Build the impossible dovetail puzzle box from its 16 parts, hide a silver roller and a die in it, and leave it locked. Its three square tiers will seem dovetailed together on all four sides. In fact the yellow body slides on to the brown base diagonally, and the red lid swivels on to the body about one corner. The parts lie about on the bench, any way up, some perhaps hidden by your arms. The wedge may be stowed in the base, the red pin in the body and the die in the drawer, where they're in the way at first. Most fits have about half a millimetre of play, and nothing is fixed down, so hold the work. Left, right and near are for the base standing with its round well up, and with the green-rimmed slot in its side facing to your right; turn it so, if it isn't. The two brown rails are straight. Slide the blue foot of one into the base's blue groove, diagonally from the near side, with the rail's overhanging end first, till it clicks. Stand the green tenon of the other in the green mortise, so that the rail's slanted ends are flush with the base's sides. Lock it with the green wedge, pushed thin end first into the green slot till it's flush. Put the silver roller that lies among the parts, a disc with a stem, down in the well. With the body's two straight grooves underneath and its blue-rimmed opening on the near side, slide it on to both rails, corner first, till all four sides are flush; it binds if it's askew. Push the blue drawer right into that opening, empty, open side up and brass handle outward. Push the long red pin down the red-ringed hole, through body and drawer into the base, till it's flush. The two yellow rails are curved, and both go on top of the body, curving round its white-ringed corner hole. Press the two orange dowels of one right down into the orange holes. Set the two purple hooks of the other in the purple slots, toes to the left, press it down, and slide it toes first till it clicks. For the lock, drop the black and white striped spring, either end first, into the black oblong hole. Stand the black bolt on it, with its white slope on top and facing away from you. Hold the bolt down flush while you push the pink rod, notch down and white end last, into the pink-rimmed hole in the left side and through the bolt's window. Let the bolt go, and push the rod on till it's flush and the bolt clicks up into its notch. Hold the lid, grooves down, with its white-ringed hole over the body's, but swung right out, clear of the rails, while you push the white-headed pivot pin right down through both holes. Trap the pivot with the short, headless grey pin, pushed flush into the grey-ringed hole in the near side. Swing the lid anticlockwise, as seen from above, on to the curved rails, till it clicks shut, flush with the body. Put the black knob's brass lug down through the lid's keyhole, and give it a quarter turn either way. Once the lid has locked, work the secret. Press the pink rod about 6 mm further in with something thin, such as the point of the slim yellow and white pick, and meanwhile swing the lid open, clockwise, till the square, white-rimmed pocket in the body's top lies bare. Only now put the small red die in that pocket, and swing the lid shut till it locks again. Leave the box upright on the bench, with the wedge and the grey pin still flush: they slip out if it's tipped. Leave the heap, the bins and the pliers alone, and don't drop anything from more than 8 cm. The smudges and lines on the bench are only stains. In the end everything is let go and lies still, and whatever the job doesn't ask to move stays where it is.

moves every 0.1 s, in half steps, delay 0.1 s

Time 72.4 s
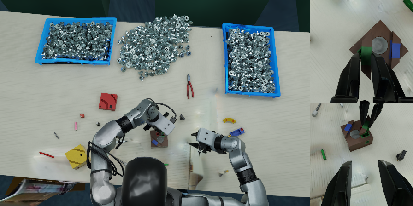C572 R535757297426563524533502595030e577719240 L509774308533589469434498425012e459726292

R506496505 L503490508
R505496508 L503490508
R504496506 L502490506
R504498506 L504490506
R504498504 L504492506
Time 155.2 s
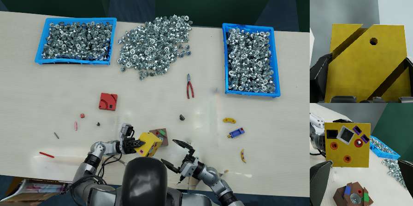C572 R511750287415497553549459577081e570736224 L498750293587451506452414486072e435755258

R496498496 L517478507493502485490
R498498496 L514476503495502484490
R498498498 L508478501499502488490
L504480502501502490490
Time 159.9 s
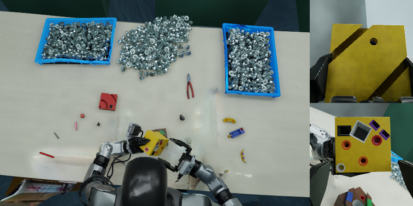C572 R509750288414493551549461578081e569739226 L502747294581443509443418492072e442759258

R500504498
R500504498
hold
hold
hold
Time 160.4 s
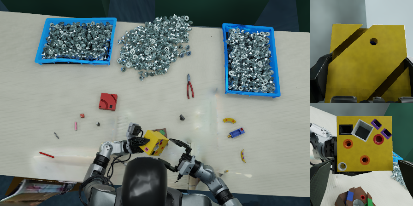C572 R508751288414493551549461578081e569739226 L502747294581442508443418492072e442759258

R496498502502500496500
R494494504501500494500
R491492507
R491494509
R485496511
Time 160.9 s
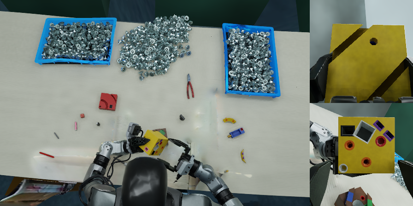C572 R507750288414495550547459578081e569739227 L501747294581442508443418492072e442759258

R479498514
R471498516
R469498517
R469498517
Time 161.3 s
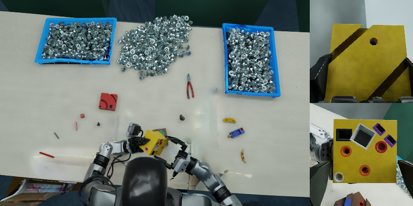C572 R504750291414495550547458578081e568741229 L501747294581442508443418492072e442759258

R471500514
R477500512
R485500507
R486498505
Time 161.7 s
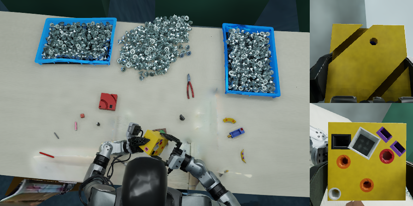C572 R500750293414496550547459578081e566744232 L501747294581442508443418492072e442759258

R487498507
R485496507
R485496509
R485498507
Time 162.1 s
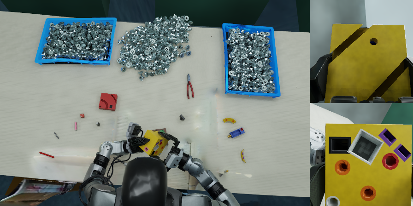C572 R498750294414496550547459578081e565745233 L501747294581442508443418492072e442759258

R488496505
R492498503
R496496500
R496496500
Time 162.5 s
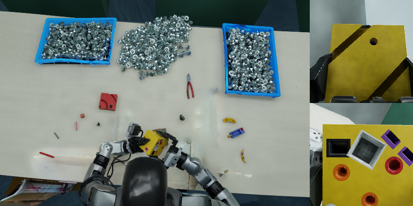C572 R496750295414496550547459578081e565746234 L501747294581442508443418492072e442759258

R498496500
R498496500
R498496500
R496496500
R498496500
hold
R498498500
R498498500
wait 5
R498498500502500500460
R498498500502500500460
R498500500502498500460
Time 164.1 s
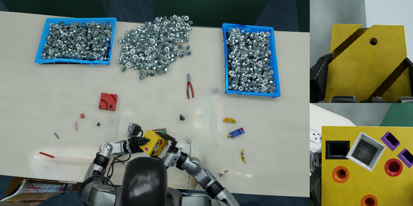C572 R496749295414495551548459578072e565746234 L501747294581442508443418492072e442759258

R500500500500498500460
R500500500500498500460
hold
hold
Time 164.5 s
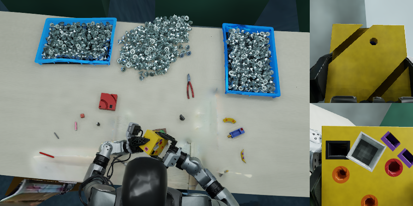C572 R496749295414495551548458577072e565746235 L501747294581442509443418492072e442759258

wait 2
L502500498498500500514
L502500498498500500510
L502500498500500498509
R502494502 L500506500
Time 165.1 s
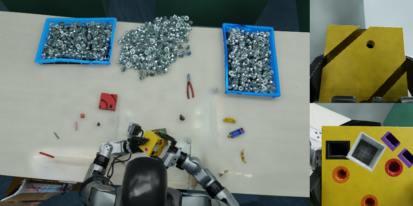C572 R496750295413497549546458578072e565746235 L501746294580441508441419493080e443759258

R500494502 L500506500
R500494502 L502506500
R500496502 L502508500
R500496502 L484518499
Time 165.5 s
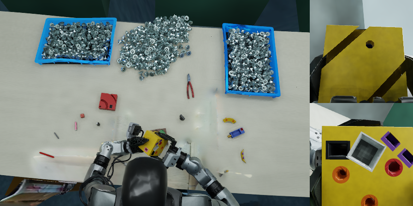C572 R496750295413496549546458578072e565746235 L501746294580440508441420492081e443759258

R500496502 L468532497
R500496502 L459538495
R502496502 L461536495
R502496502 L470532497
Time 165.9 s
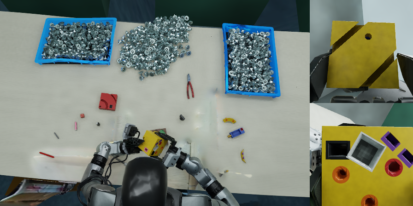C572 R496750295413496549546458578072e565746235 L496749294579440508440420493082e441758258

L480524498
L484522499499498506500
L486520499501500506500
L484522497501500506500
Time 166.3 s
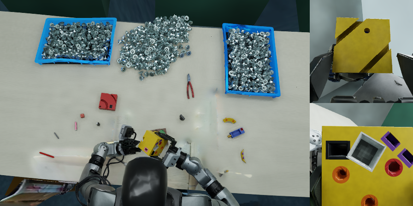C572 R496750295413496549546458578072e565746235 L493752293579440508440420493082e439757258

L486520497501500506500
L488520497501498506500
L488520499501498506500
L488520499501498506500
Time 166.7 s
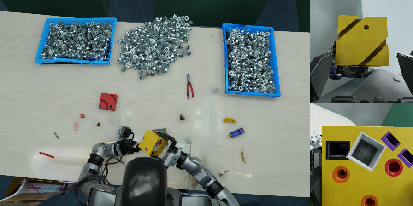C572 R496750295413496550547458578072e565746235 L490753293579439508440421493082e438757259

L490518499499500508500
L496516498501500508500
L498512498501500506500
L500512498
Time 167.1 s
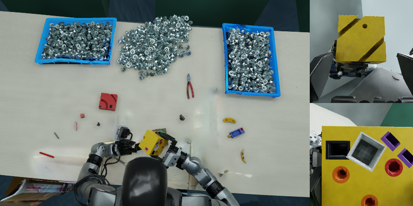C572 R496750295414496550547458578072e565746235 L489754293579440509440420493082e438756259

L500510498501500506500
L502512498501500506500
L502510498501500506500
L502510498501500506500
L502510498501500506500
L502510498501500506500
L500510498501500506500
L500510498501500506500
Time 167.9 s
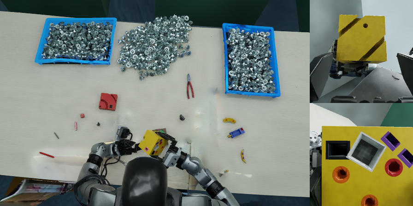C572 R496750295414496550547458578072e565746235 L489755293579440508440420493082e438756259

L500508500
L500506500
L500506500
L500504500
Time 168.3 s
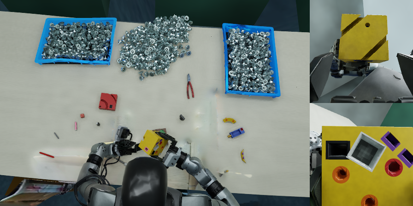C572 R496750295413496550547458578072e565745235 L489755293580441508441419493082e437756259

L500504500
L500504500
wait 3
R516520499488492479490 L474506498518498521500
R532538499474484456490 L450510498537498539500
R546552502465482439490 L444518499554496550500
R549550504463482439490 L456522500558498547500
R550552502463482439490 L470532503560498545500
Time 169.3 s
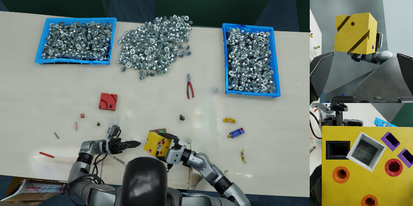C572 R501756294411525539527460588072e571738239 L482758293592461499462411474082e431751259

R554556503461484437490 L478538506560496547500
R556558503460484435490 L489544509562496545500
R560562501458484433490 L491546513564496545500
R564564501458486433490 L496546518566496545500
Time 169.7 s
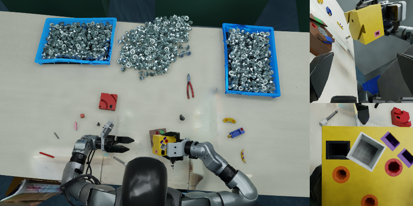C572 R508763293423561517501474596072e573729249 L478765293599490491486419443082e427747258

R570566502458488431490 L496544522568494544500
R558564503469492446490 L504540524570496540500
R549562506479498462490 L510538527571496538500
R535542507490504479490 L528540528571496536500
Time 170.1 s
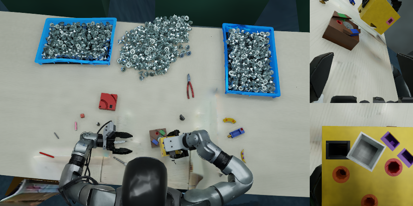C572 R515773291446584494484497599072e570727260 L479774296598518495506445417082e426747256

R523518514499506488490 L542542527573496534500
R517502517503506494490 L554540522563498529500
R516500519504506496490 L557536515554500524500
R513498517504506496490 L547528510538500517500
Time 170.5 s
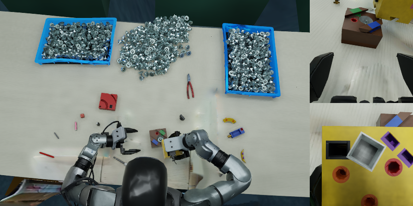C572 R517777291450586490483501599072e570728261 L486781300593536508515483403082e428750254

R513498517503506494490 L537518507529500512500
R513498517503506494490 L523510506519500506500
R513498517504506496490 L514504503512502505500
R513498517506506496490 L506500503506502501500
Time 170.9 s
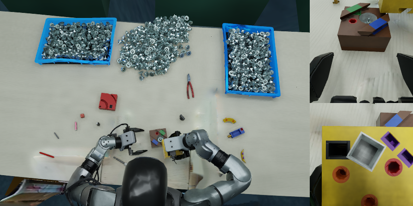C572 R517777291450586490483502599072e570728261 L492785301590541514516499401082e430752254

R511498517506506496490 L504498502
R513498517504506496490 L502496502
R514498519504506496490
R514498519504506496490
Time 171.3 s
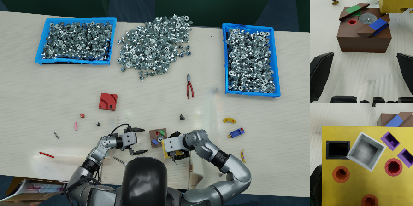C572 R517777290450586490483502598072e570728261 L492785301590541514515501401082e431753254

R513498517504506496490
R513498517504506496490
R513498517504506496490
R513498517504506496490
R513498517504506496490
R513498517504506496490
R511498517504506496490
R509498513504504496490
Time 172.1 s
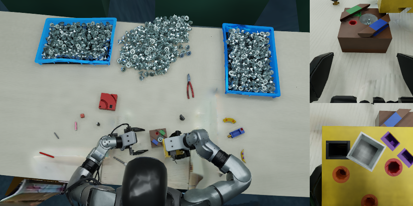C572 R518777291451586491484501599072e570728261 L492785301590541514515501401082e431753254

R505498508
R502498504
R502498504
R500498504
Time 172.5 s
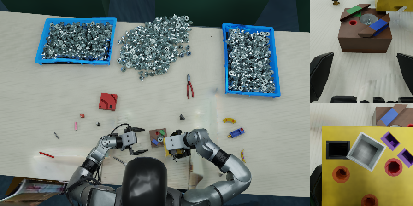C572 R518777292452587492485501599072e570727261 L492785301590541514515501401082e431753254

R500498504
R500496504
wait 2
L514506503
L527512506498500500500
L522514504
L510518499
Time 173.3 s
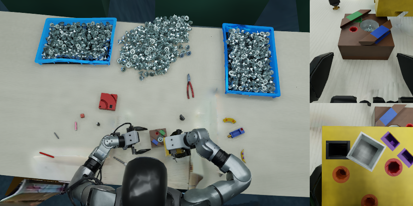C572 R519777293452587492485501599072e570727261 L496784302591540514515502401082e432754255

L506514498
L512514499
L516514501
L512514501
